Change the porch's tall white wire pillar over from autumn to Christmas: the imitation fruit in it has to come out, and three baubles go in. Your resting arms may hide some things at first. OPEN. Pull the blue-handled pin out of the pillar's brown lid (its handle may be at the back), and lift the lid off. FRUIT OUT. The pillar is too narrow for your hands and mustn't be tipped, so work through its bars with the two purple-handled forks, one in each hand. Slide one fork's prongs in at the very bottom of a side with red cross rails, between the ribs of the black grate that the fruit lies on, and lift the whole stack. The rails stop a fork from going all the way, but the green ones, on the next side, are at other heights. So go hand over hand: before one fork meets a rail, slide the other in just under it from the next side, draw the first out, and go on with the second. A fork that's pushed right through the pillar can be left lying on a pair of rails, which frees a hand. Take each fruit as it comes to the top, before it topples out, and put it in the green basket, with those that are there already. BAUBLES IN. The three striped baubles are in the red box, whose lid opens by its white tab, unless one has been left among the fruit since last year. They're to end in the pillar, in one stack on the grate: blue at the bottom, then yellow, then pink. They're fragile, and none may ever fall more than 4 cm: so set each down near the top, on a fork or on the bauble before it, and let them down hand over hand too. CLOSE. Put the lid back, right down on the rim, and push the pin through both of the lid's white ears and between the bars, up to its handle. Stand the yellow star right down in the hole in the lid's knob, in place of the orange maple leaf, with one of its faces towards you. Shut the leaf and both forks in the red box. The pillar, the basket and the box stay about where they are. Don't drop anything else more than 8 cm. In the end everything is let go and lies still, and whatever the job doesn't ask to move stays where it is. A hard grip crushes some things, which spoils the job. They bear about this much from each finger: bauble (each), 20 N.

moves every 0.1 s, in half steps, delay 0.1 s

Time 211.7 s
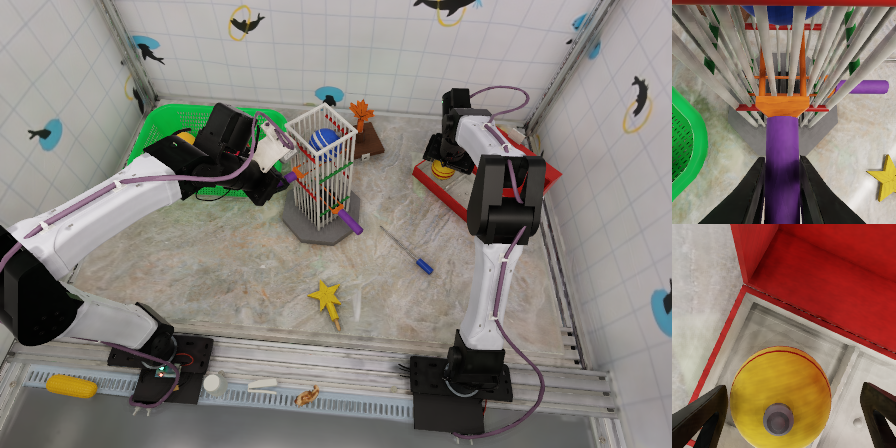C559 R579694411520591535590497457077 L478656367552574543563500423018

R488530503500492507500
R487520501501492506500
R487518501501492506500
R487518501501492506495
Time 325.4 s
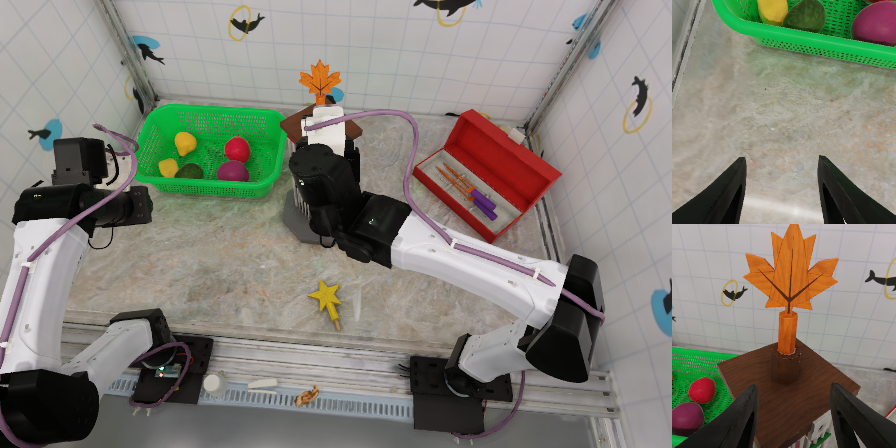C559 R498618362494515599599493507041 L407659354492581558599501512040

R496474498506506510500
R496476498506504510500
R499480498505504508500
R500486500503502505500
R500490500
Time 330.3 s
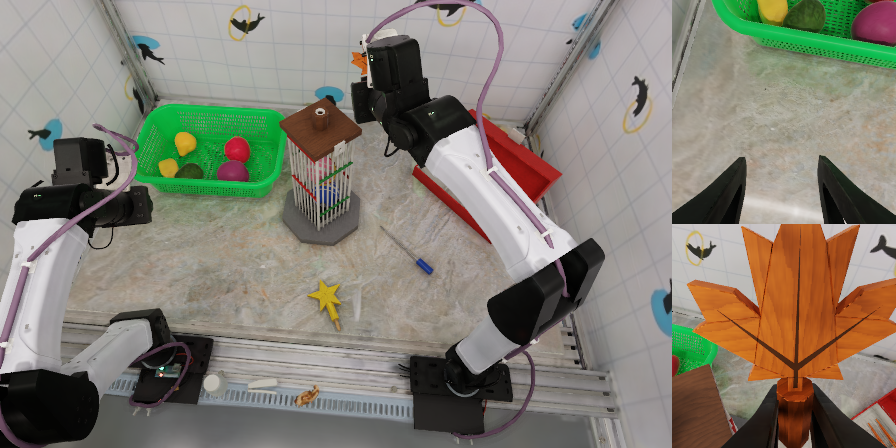C559 R522617390488546588598489519015 L407659354492581558599501512040

R558546483472486494500
R556552484472486494500
R553560486470486493500
R551570487467486492500
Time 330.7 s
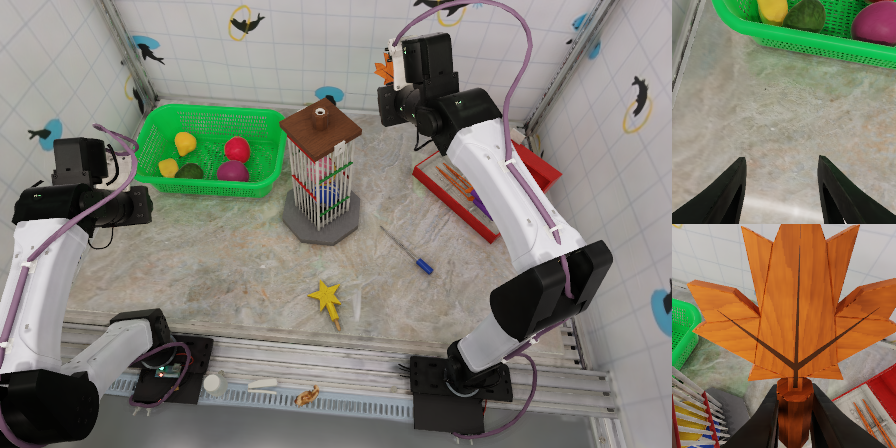C559 R533623391486557581597490524015 L407659354492581558599501512040

R550584490466488491500
R545592493463488490500
R545596493463486490500
R529574489470488493500
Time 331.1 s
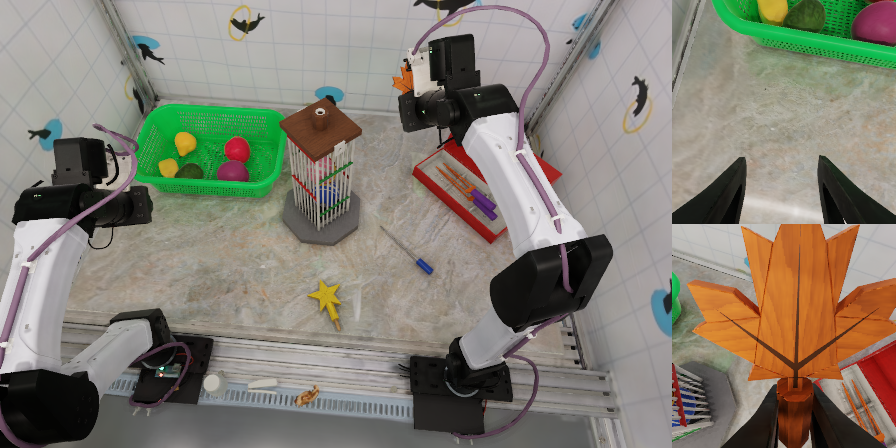C559 R543632393486568572595490528015 L407659354492581558599501512040

R529570486471490495500
R531570485471490495500
R543578490467490492500
R533564489472492494500
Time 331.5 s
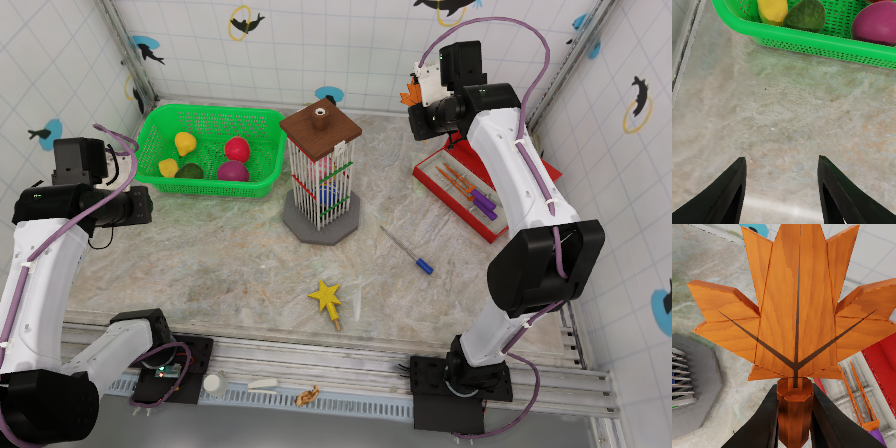C559 R549642394486577563594491532015 L407659354492581558599501512040

R531564485472490494500
R532566483471490495500
R541576486466490495500
R533564484471492495500
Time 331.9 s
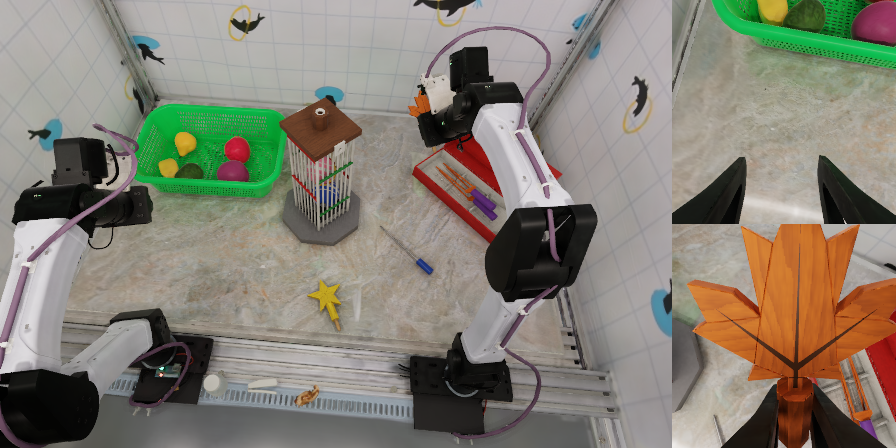C559 R556651395487583554593491536015 L407659354492581558599501512040

R531568478468492494500
R532568475466490495500
R541576479464490495500
R533564477467492497500
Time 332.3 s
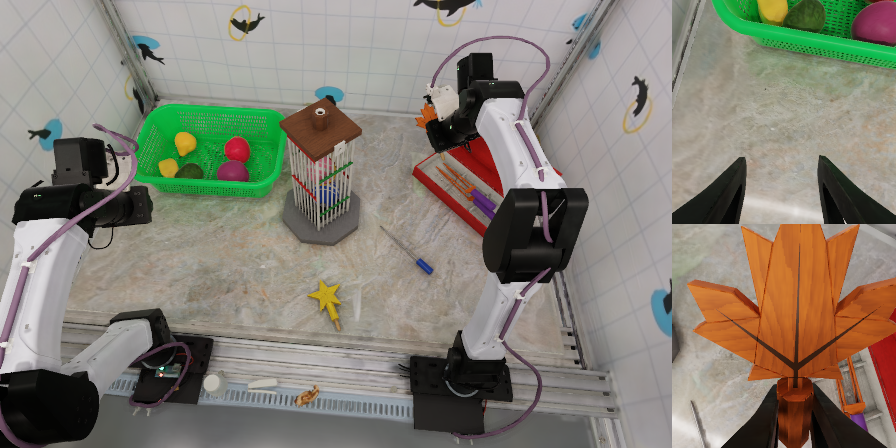C559 R563660397489589544592492539015 L407659354492581558599501512040

R533570470465492496500
R532568468462490496500
R541574472459490495500
R534564467465494496500
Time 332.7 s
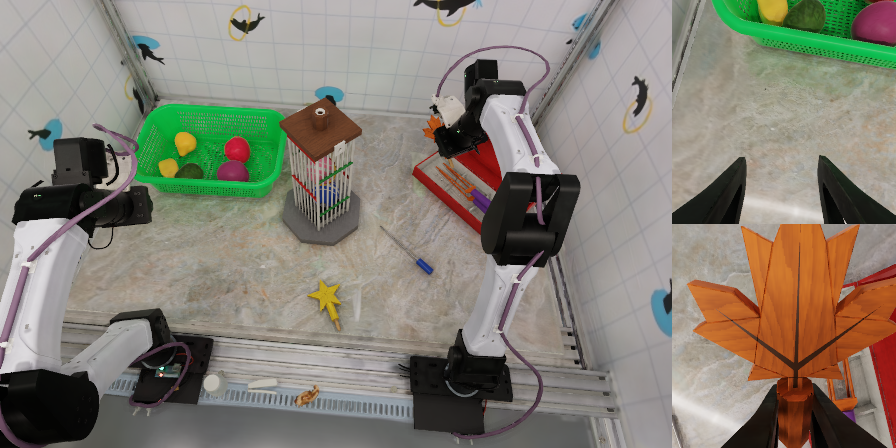C559 R570669399491594533590494542015 L407659354492581558599501512040

R536568463462494496500
R538568462461494494500
R540566470462494493500
R546570469460496492500
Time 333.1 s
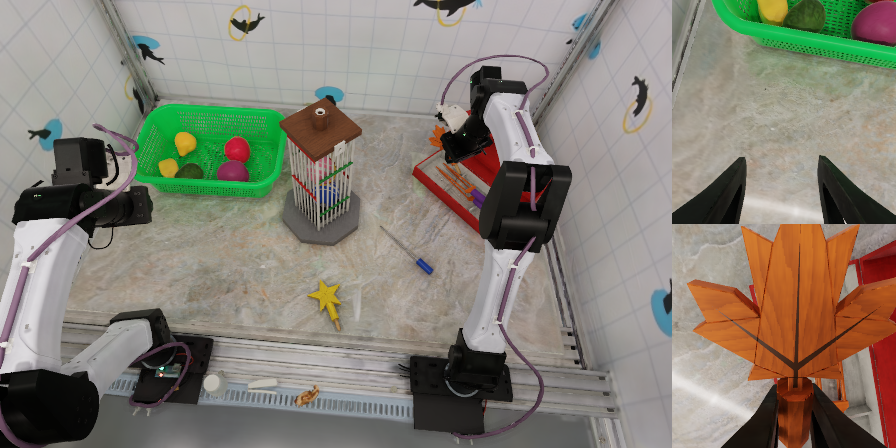C559 R576678400491597523589497545015 L407659354492581558599501512040

R547568466460496492500
R541558474467498492500
R533552474473498491500
R520538468477498493500
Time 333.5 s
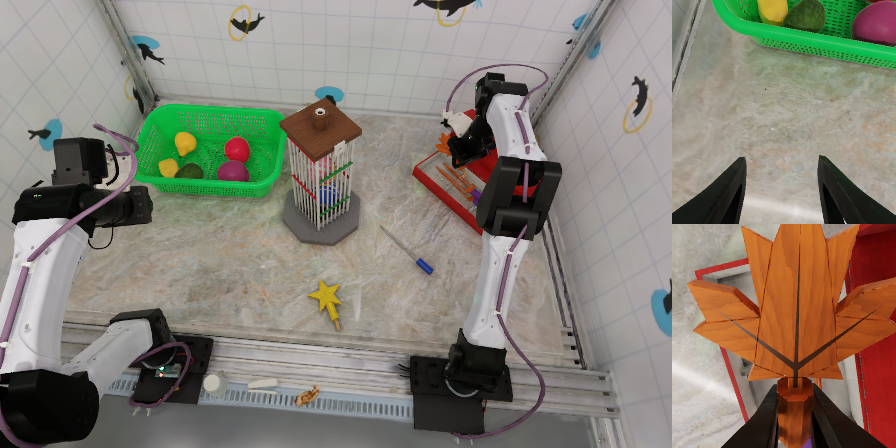C559 R583686404494599515589499546015 L407659354492581558599501512040

R510538468480498494500
R507538470482500497500
R506544472483502496500
R506548472485502498500
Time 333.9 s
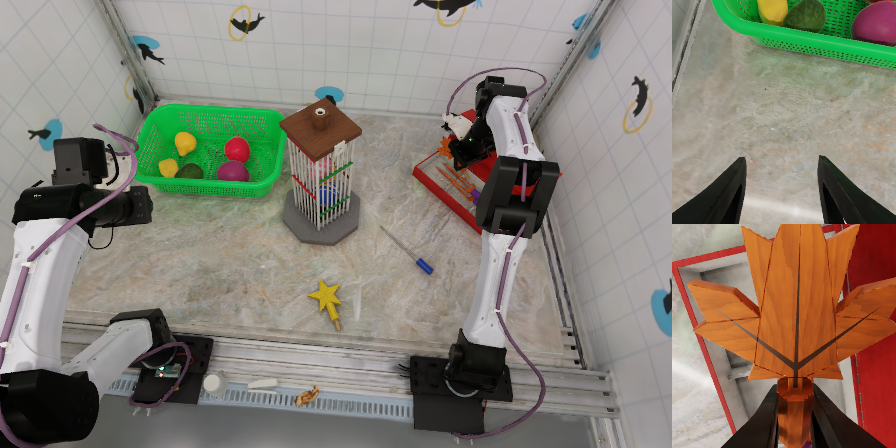C559 R585689404495599513588498547015 L407659354492581558599501512040

R504550469482502497500
R503550463480502498500
R503546460480502498500
R501548457477502498500
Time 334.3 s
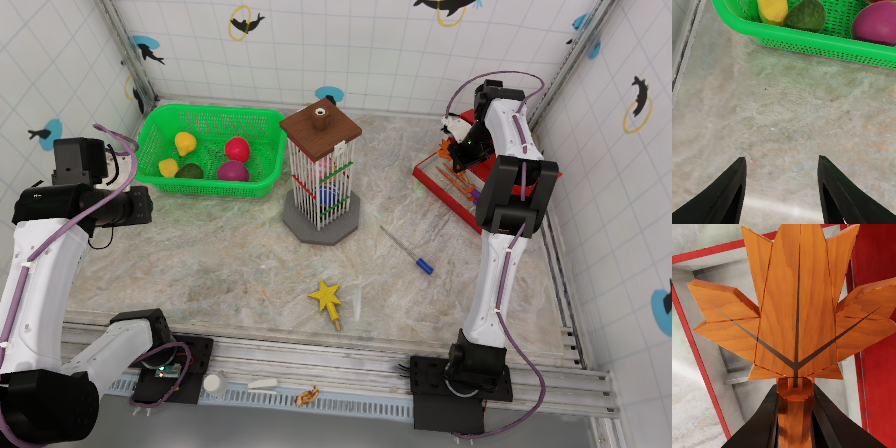C559 R585692404495599513588499547015 L407659354492581558599501512040

R502542458478502499500
R503536463480502498500
R503534463482502497500
R503534463482502497500
R503534463482502497500
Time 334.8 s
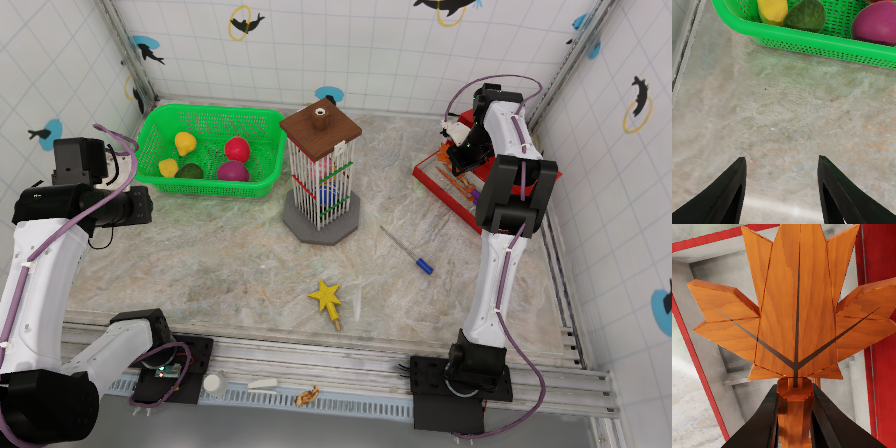C559 R585693403494599511588500547015 L407659354492581558599501512040

R502530466482502497500
R502524470485502498500
R500516477488502500500
R499510479490500499500
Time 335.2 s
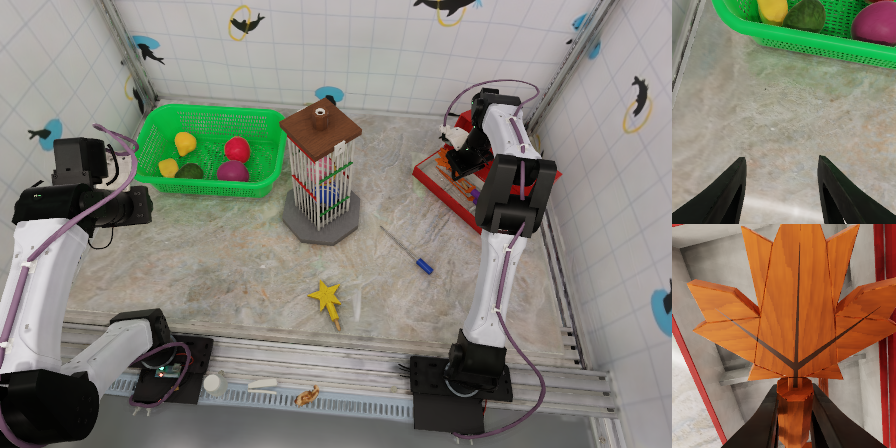C559 R585696401495600508589501546015 L407659354492581558599501512040

R498506482491500501500
R499504487494500501500
R498504489
R499502494
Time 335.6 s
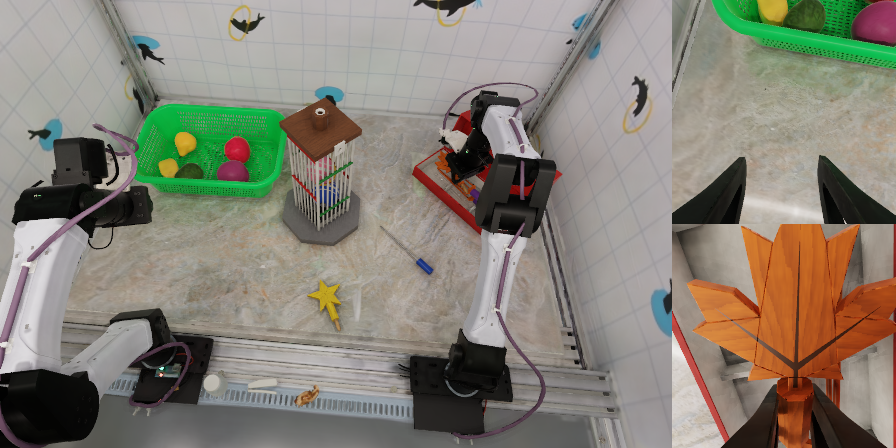C559 R585697400495600505589502546015 L407659354492581558599501512040

hold
hold
hold
hold
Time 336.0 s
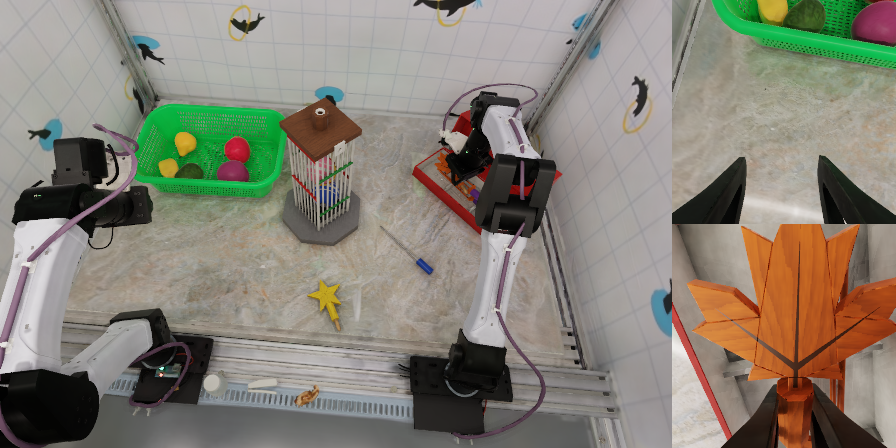C559 R585697399495600504589503546015 L407659354492581558599501512040

hold
R501500502500500500519
R501500502500500500519
R500498500500500500513
hold
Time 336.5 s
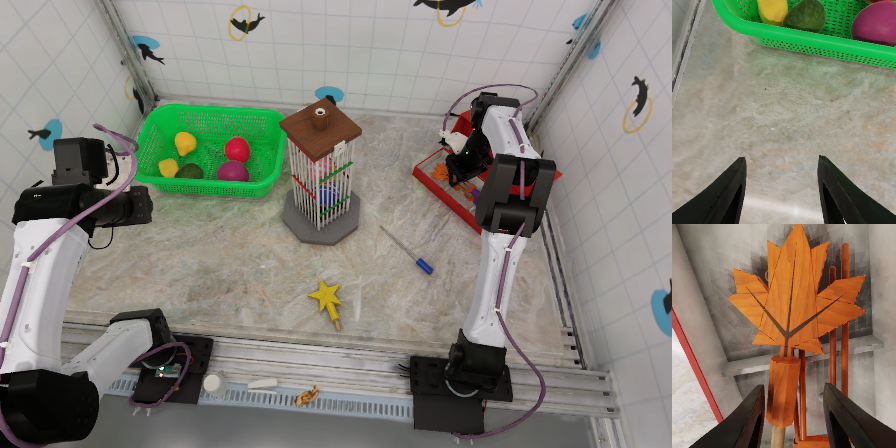C559 R585698399495600503589503546033 L407659354492581558599501512040

R499496503
R499496503
R499472503
R501450502
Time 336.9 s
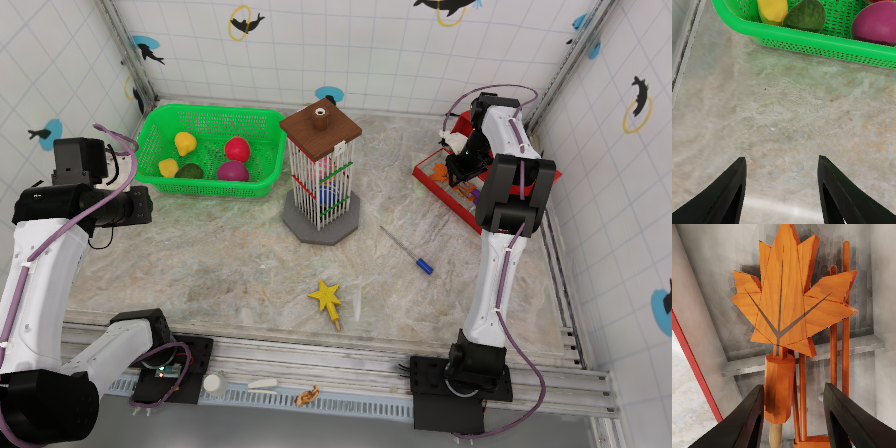C559 R585698399495600503589503546033 L407659354492581558599501512040

R501424502503502498500
R501412502506504499500
R502414492510516496500
R501416487515528498500
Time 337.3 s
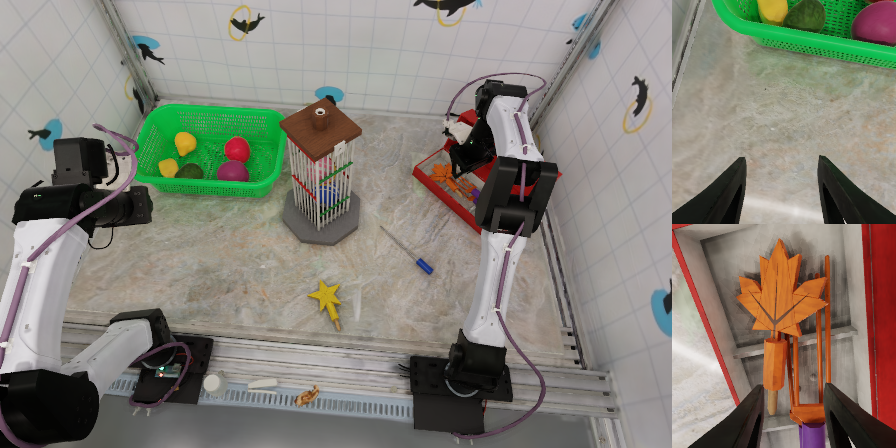C559 R585689400495600505589502546033 L407659354492581558599501512040

R504414488521540496507
R507396496533546493507
R517386515543548490514
R521390527547550489511
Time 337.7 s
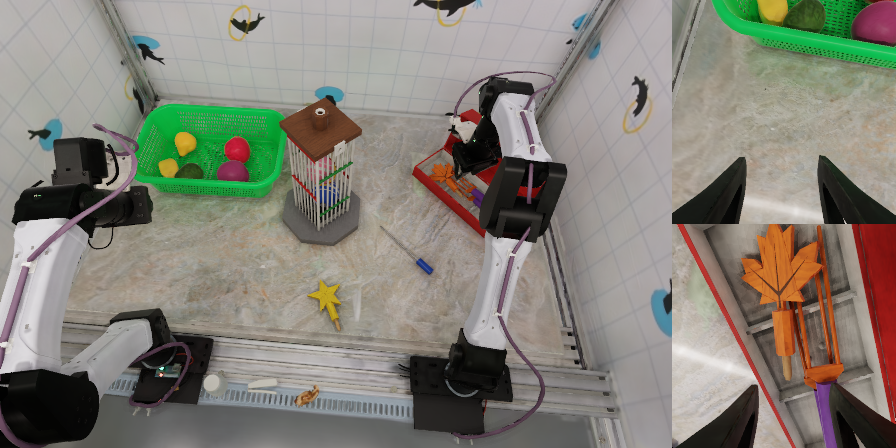C559 R585683394497600505595501531042 L407659354492581558599501512040

R529398539547550489510
R532406539546552490500
R538408542546552490500
R544406541547552489500
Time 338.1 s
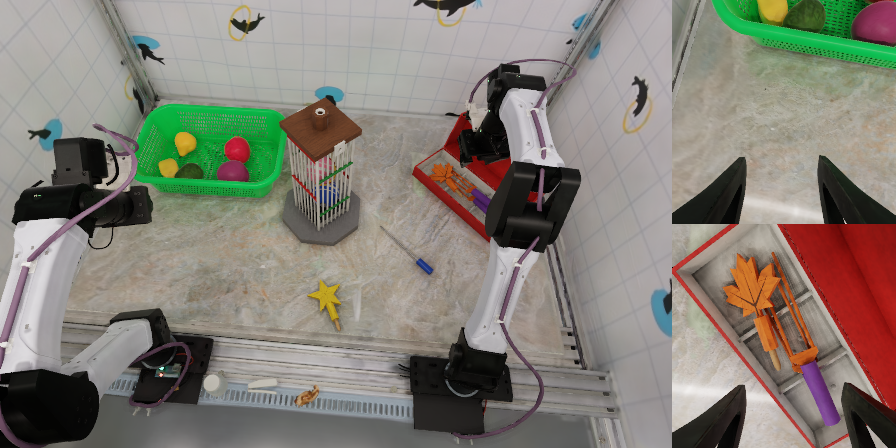C559 R588674395505598518599494508055 L407659354492581558599501512040

R550402542549552488500
R554402544549552488500
R556404548551552487500
R560404550551554487500
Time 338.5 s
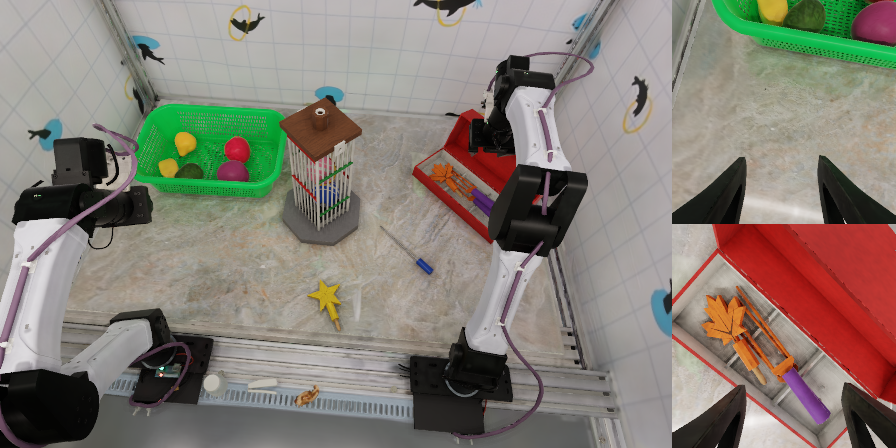C559 R593668398514595526598490484055 L407659354492581558599501512040

R563402555553554486500
R565400558556554484500
R568406563556554484500
R570420562553552483500
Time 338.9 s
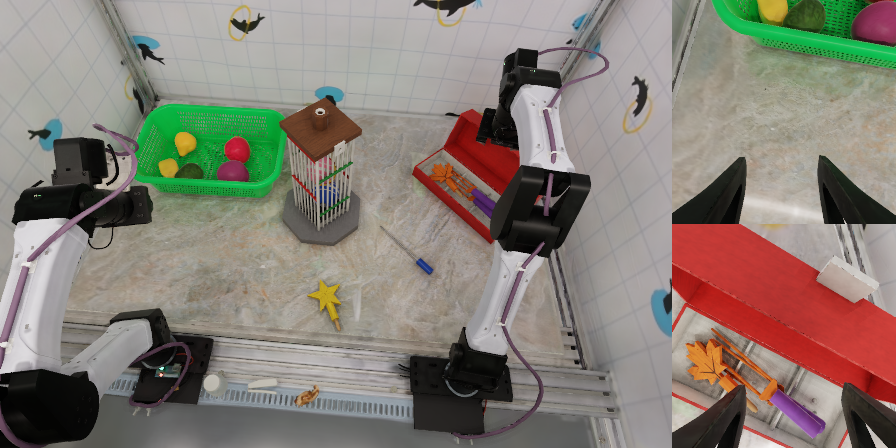C559 R599665401524592532592488463055 L407659354492581558599501512040

R568432563551550484500
R563450562547546485500
R555466558541540486500
R540464548535530488500
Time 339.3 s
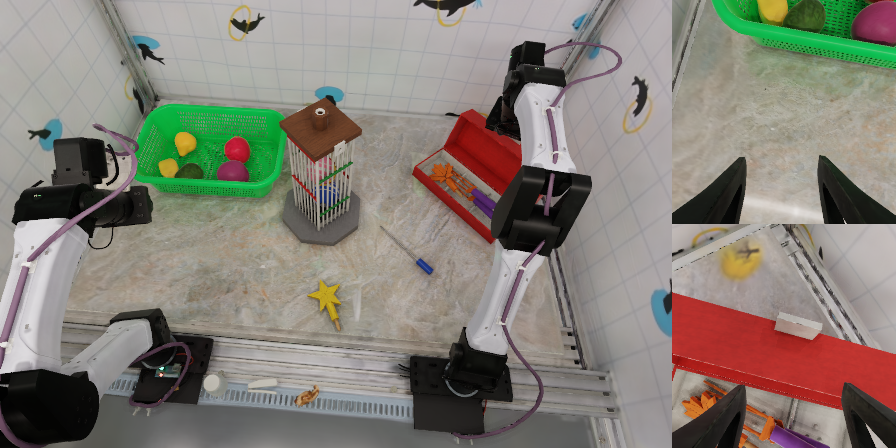C559 R607661406538585537580490441055 L407659354492581558599501512040

R536458546536526489500
R535452544536522489500
R535452544535522488500
R535458544533520489500
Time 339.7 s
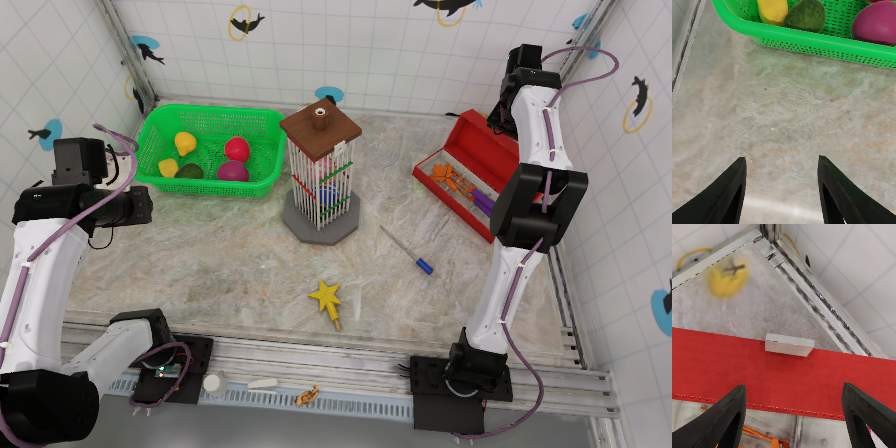C559 R610662408544582537573491433055 L407659354492581558599501512040

R535462544533520489500
R534460543533520489500
R530458540531518490500
R525458536527514490500
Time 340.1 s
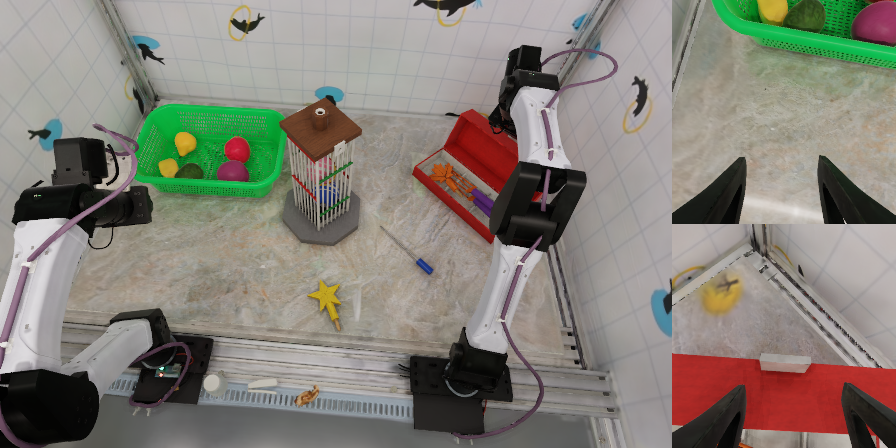C559 R613663410548580537568493427055 L407659354492581558599501512040

R521456534525510491500
R517454532525508491500
R516454530524508492500
R516454530522506491500
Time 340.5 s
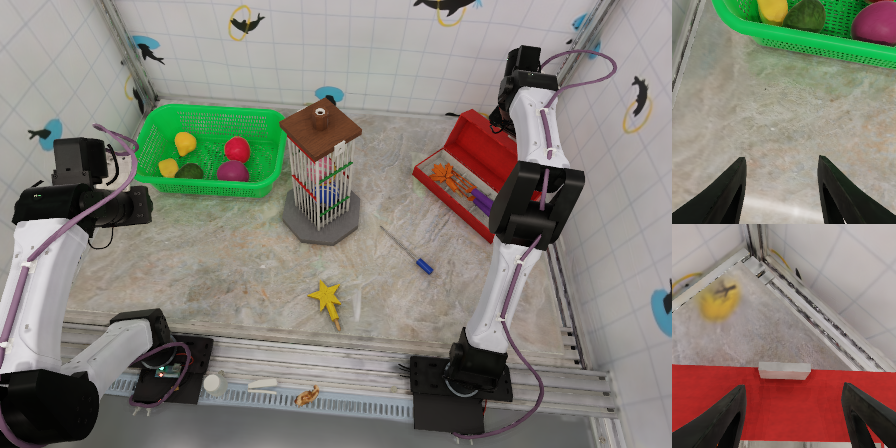C559 R613663410549579537566494425055 L407659354492581558599501512040

R515458528521506492500
R510472520516504495500
R506484513510502496500
R503492508
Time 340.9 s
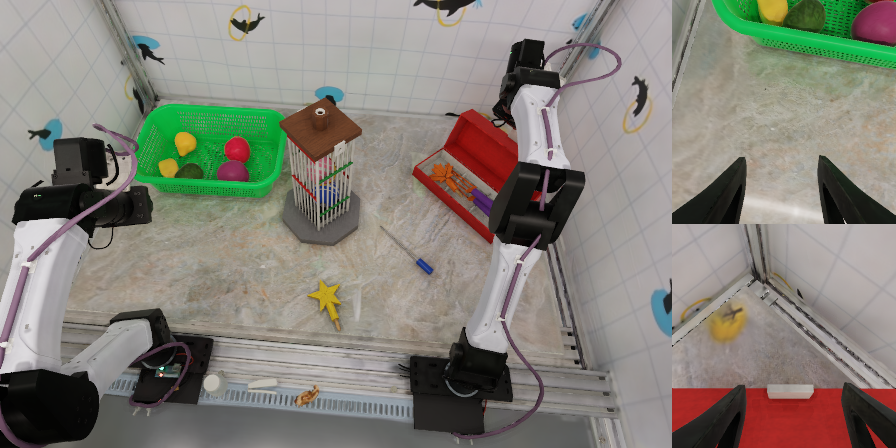C559 R615658413553574542564498423055 L407659354492581558599501512040

R502496503
hold
hold
hold
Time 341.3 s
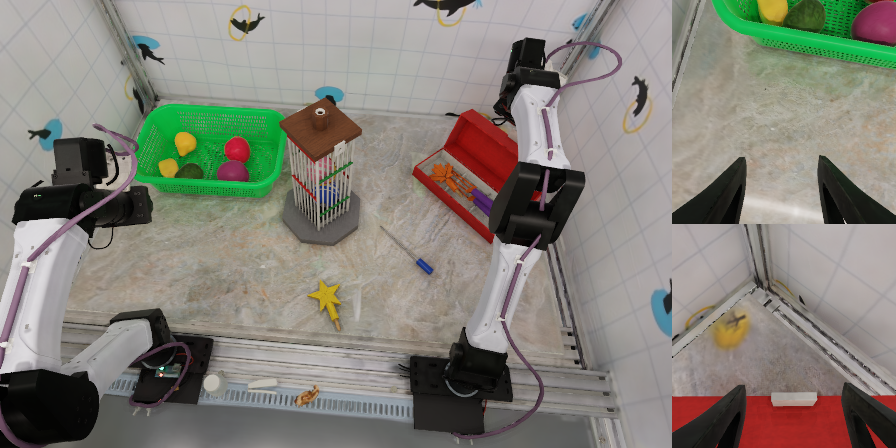C559 R616658414554573543564499423055 L407659354492581558599501512040

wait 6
R506520510504498500500
R514536522509498499500
R516552521506498499500
R513548518504498500500
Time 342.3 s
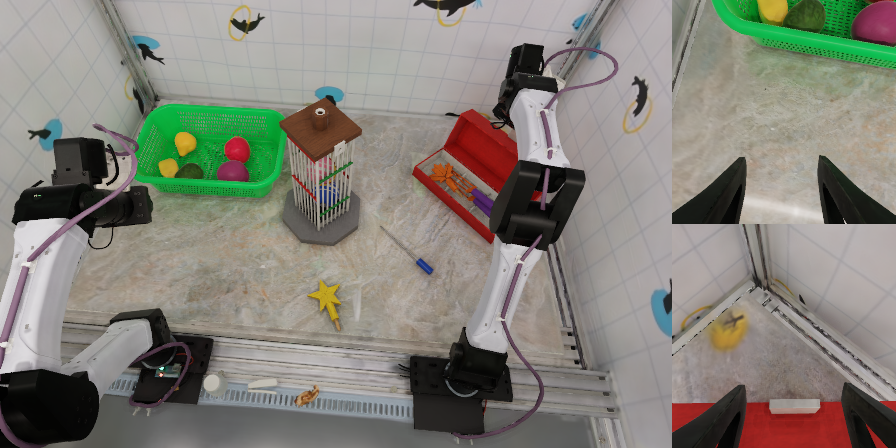C559 R617662415554572543563499422055 L407659354492581558599501512040

R511542517
R507548515498496501500
R503542508
R498536504495496503500
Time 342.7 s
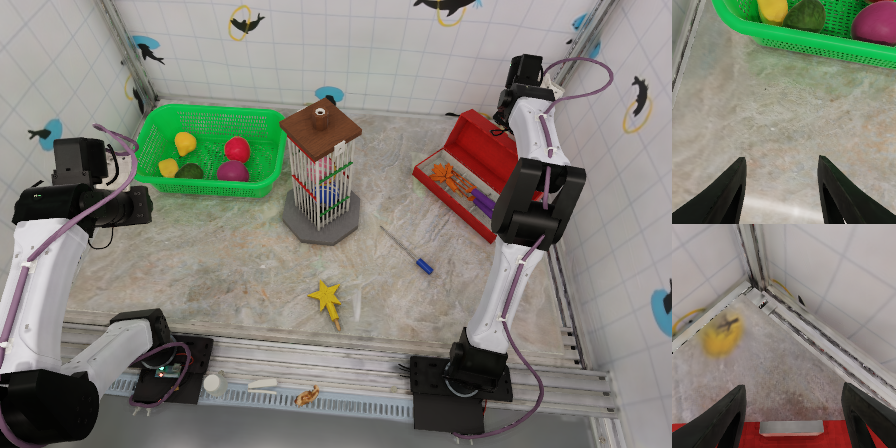C559 R620667416555571544563500422055 L407659354492581558599501512040

R496530500495496503495
R494526501495496503495
R494526501495496503495
R494526501495496503495
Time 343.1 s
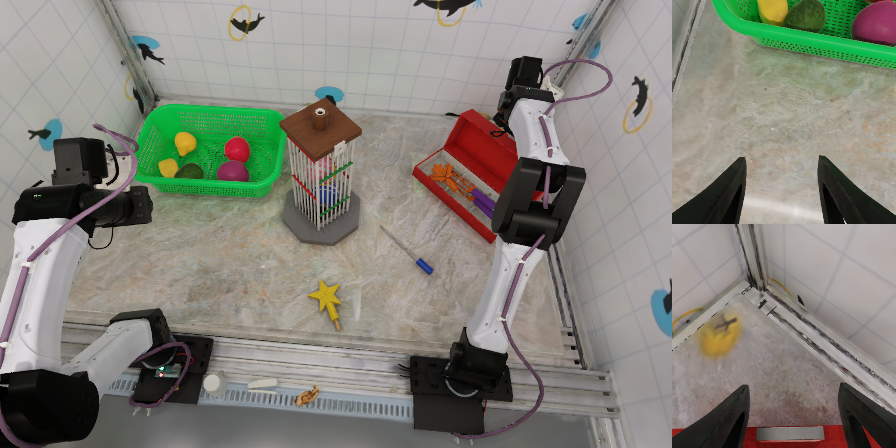C559 R620667416555571544562500422050 L407659354492581558599501512040

R494526501495496503495
R494524501495496503495
R495520503498498504495
R495512503498498504495
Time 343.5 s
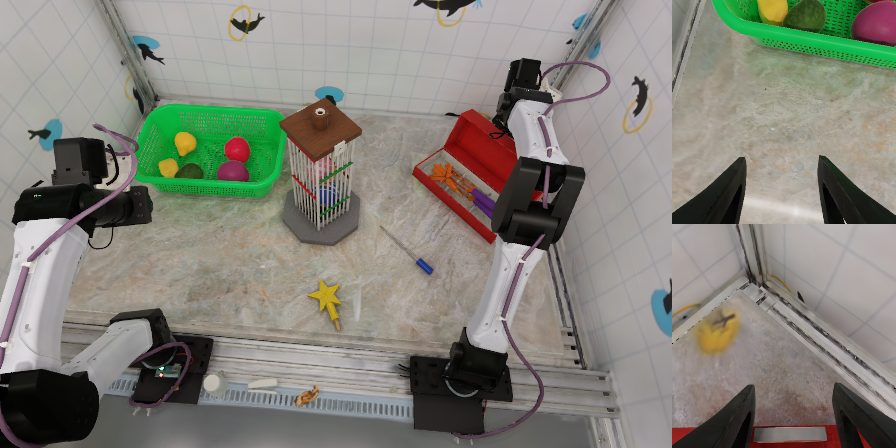C559 R620670416555572543563499422043 L407659354492581558599501512040

R497504502499498503495
R498498501500500500495
R500494500502500499495
R500494500502500499495
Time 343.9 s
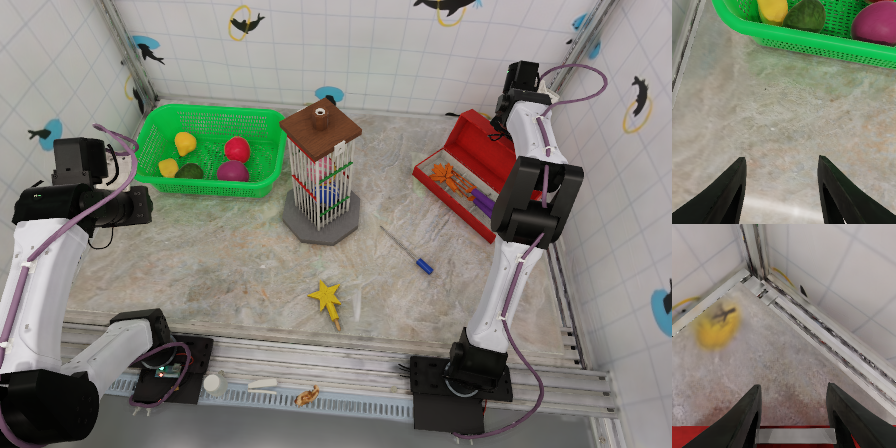C559 R619671416553573543564499423036 L407659354492581558599501512040

R500494500502500499495
R500494500502500499495
R500494500502500499495
R500494500500500500509
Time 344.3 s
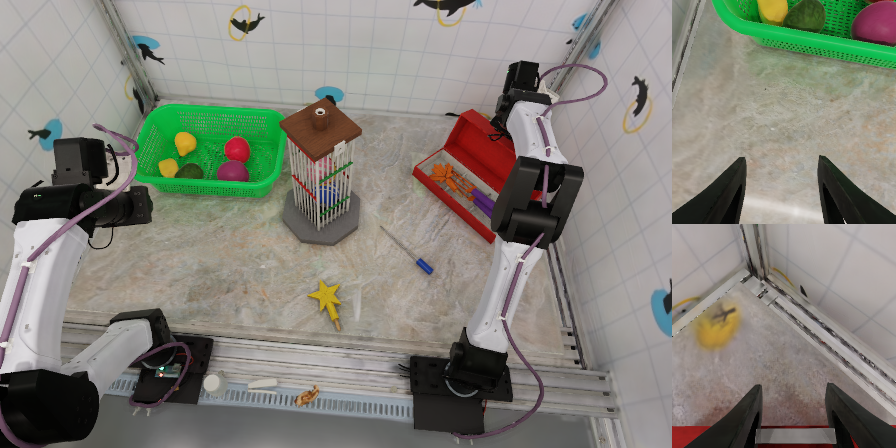C559 R619671416553573543564499423035 L407659354492581558599501512040

R500494500
R487484487502502499500
R474474474502504499500
R459468462
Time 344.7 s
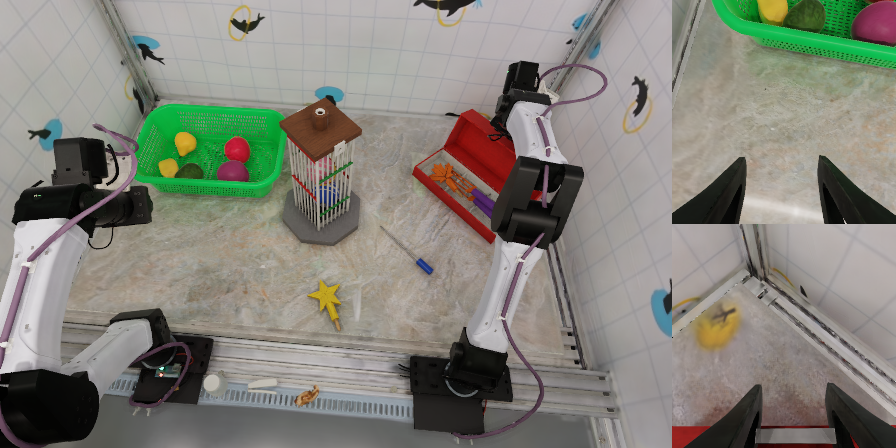C559 R619671416553573543564499423036 L407659354492581558599501512040

R451460448
R441458443
R438462442498504501500
R435468442
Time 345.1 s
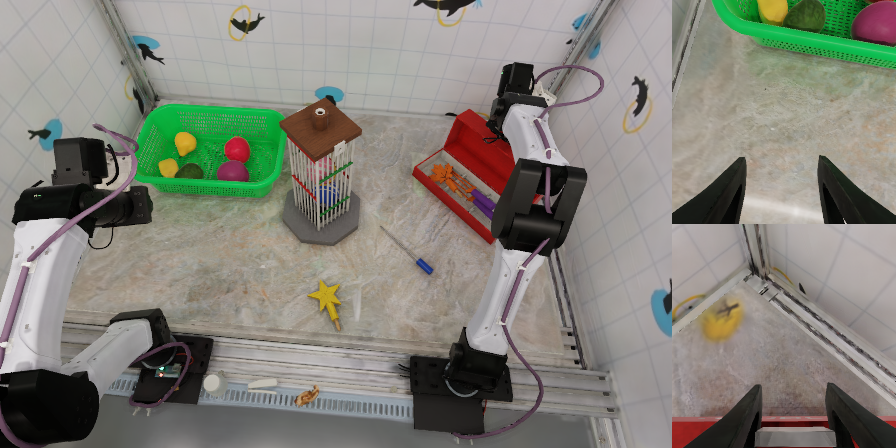C559 R614668412554571544563500423036 L407659354492581558599501512040

R434474440
R435480442
R435486442499506503500
R436494443
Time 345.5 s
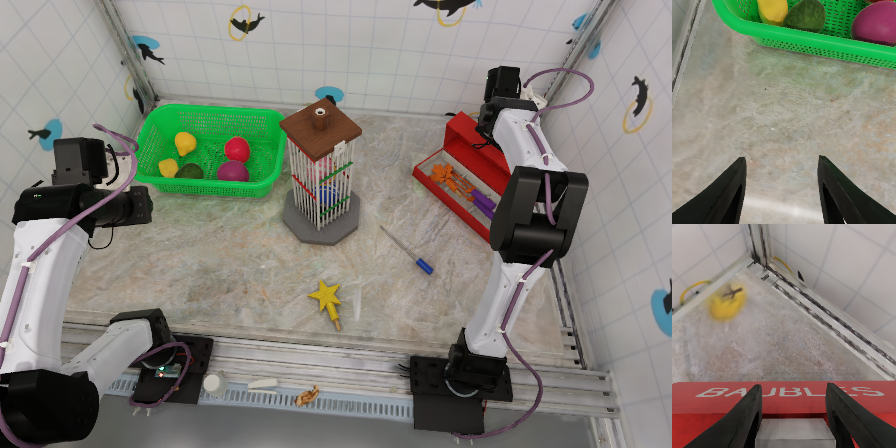C559 R606666405555571544563499423036 L407659354492581558599501512040

R437498445
R438504447
R438510447498502501500
R453508459497500502526
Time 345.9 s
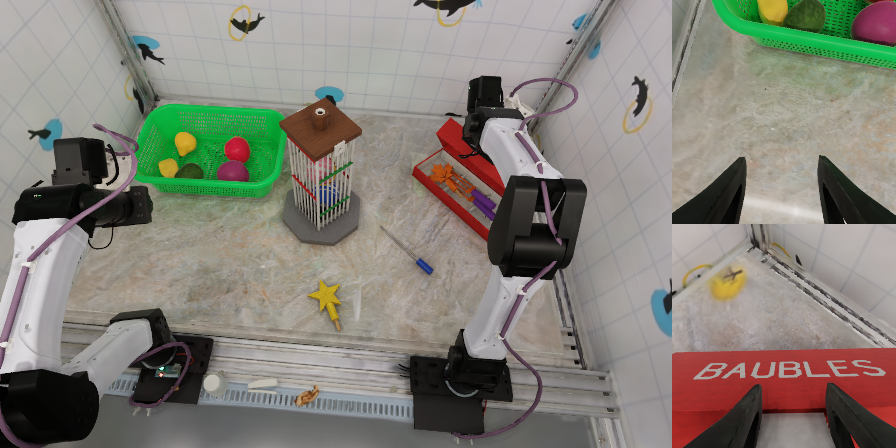C559 R597667399555571544562500422036 L407659354492581558599501512040

R468506468495498503526
R496502482481496512515
R514498484471494521500
R526486500468494525500
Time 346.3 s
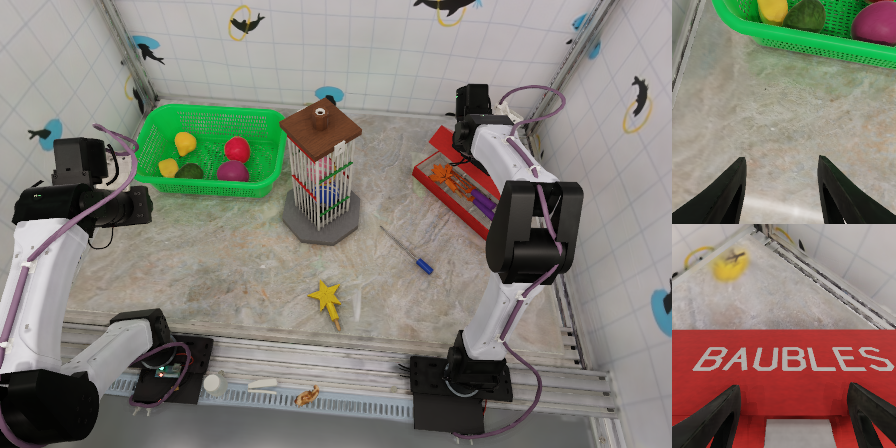C559 R593668397553573543564499423061 L407659354492581558599501512040

R542486511468496525500
R545496519474498519500
R542504526479498516500
R522510509481496512500
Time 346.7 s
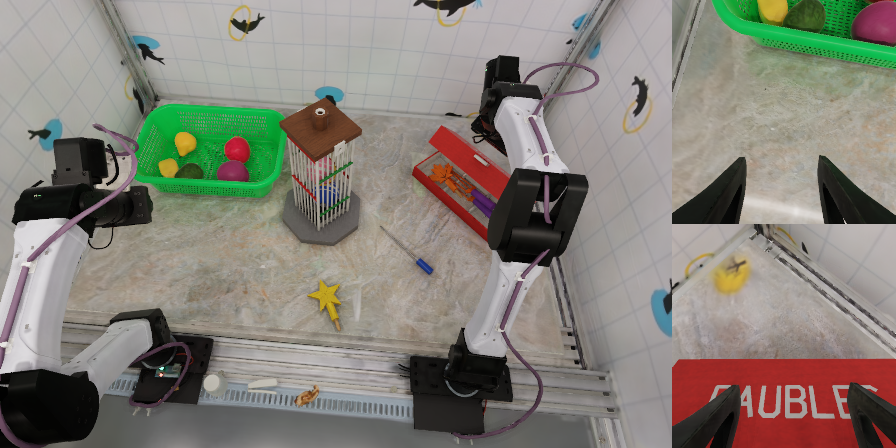C559 R602663404546580539564501423061 L407659354492581558599501512040

R518520510488496507500
R518530510495498503500
R521540515
R526548519497500502500
